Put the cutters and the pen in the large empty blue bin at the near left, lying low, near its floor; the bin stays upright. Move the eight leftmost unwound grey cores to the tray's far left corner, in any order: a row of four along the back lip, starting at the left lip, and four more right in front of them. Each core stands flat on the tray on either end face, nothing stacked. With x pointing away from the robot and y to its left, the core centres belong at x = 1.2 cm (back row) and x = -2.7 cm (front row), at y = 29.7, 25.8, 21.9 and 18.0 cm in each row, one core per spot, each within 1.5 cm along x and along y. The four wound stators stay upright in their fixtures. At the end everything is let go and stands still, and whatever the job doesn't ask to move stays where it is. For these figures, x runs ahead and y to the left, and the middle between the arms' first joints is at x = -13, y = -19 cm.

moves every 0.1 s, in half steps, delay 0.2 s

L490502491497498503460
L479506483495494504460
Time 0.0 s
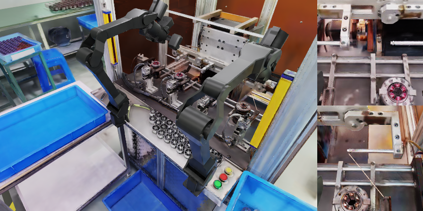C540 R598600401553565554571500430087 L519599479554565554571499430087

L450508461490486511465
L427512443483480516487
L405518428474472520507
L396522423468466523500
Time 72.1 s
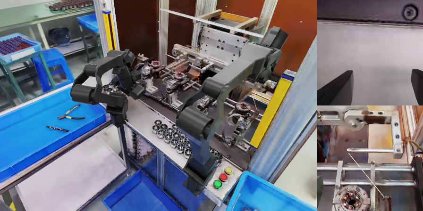C540 R598600401553565554571500430087 L474655442517597514563500422043

L560502417498602510500
L552502425500604509500
L550500430501604508500
L549500437502604505500
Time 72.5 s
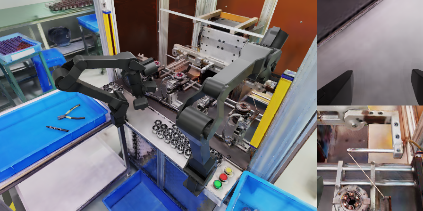C540 R598600401553565554571500430087 L487655426516599501498501400043

L547500442502604505500
L546502451502604504500
L547500453501606502500
L538500466500584500500
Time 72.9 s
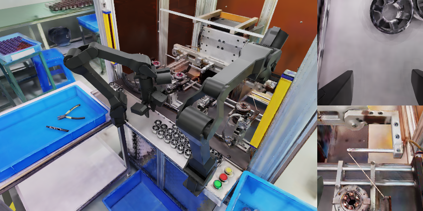C540 R598600401553565554571500430087 L496656414507600493432500427043

L527500477502562499500
L514500492500528500500
L507500497500510500500
hold
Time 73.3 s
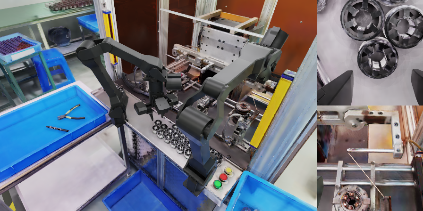C540 R598600401553565554571500430087 L502656409503600491407500463043

hold
hold
hold
L500510500
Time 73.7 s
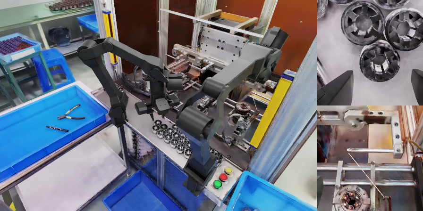C540 R598600401553565554571500430087 L502656409503600491406500465043

L500520500
L500528500
L500530500
L498526501
L498520501
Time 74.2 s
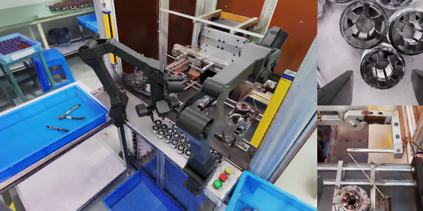C540 R598600401553565554571500430087 L502660409503600491406500465043

L500512500
L500506500
L500502500500500500460
L500500500500500500460
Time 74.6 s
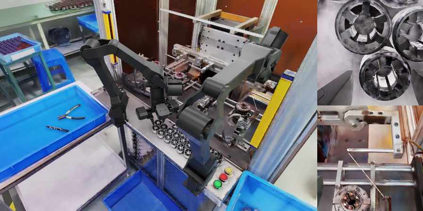C540 R598600401553565554571500430087 L502663409503600491406500465043

L500500500500500500468
L500500500500500500470
L500500500500500500470
L500500500500500500470
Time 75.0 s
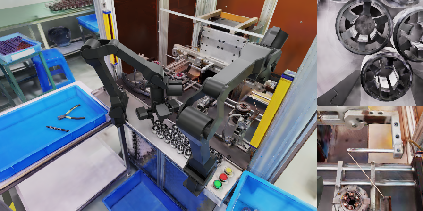C540 R598600401553565554571500430087 L502663409503600491406500465031

L501486502
L499470503
L501456502
L500452500
L486464513499466498490
L469478524500432500490
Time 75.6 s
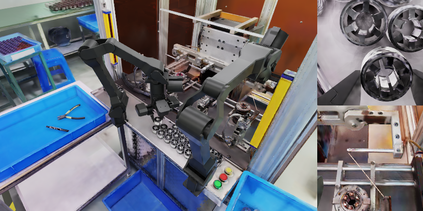C540 R598600401553565554571500430087 L502656410503600491407500464031

L456490539500404500490
L450496546500394500490
L445500555500390500490
L445500559498390501490
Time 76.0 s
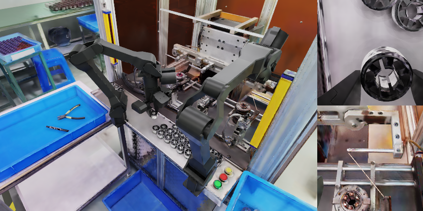C540 R598600401553565554571500430087 L495653416509599494441501419031

L441500565500390500490
L438500569500388500490
L431500572500392500490
L427500578500394500490
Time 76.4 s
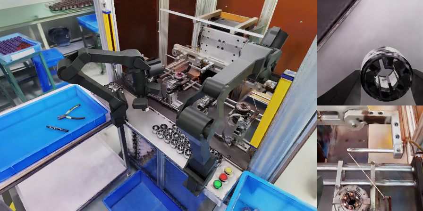C540 R598600401553565554571500430087 L483653429510599502516501401031

L417500580500402500490
L413500580500406500490
L401498587500408500490
L392500593500406500490
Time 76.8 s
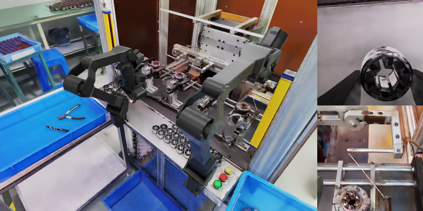C540 R598600401553565554571500430087 L466653445506600508576501435031

L398504586500416500490
L408508575500430500490
L439522551500454500490
L463536531500472500490
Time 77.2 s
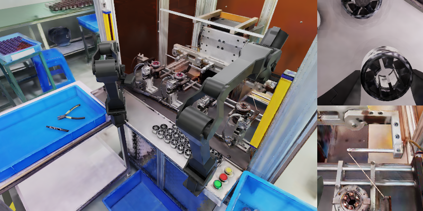C540 R598600401553565554571500430087 L447654461501600509599500488031

L490544511499490498490
L496544502
L502528499
L502516499
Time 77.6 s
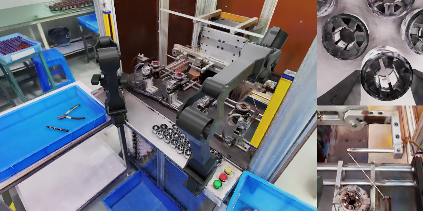C540 R598600401553565554571500430087 L442660465499600509600500500031

L502506499500500500514
L501504497500500500513
L500502500500500500513
hold
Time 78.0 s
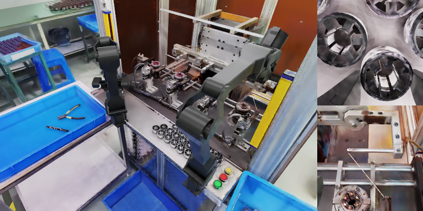C540 R598600401553565554571500430087 L442663465500600509600500500045

hold
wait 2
L500486500
L500472500
L500460500
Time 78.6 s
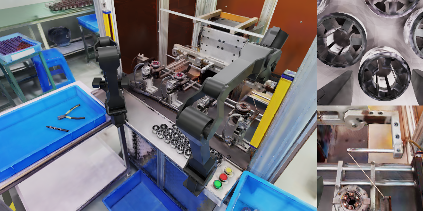C540 R598600401553565554571500430087 L442663465500600510600500500043

L501458497
L521470482500514500500
L540486467502530499500
L577498442506552499500
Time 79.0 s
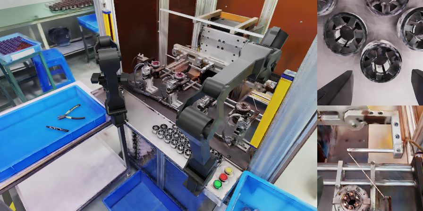C540 R598600401553565554571500430087 L443656465500600510600500499043

L605500426510568498500
L618502416515574494500
L617502418519572489500
L609502420521572484500
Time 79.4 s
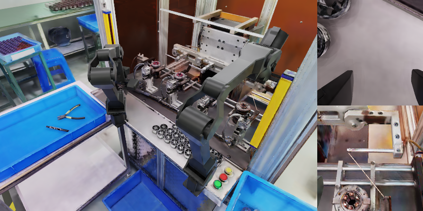C540 R598600401553565554571500430087 L462655451507599515589501455043

L600500419518572481500
L591500410516578478500
L589500400516584476500
L576502384510592474500
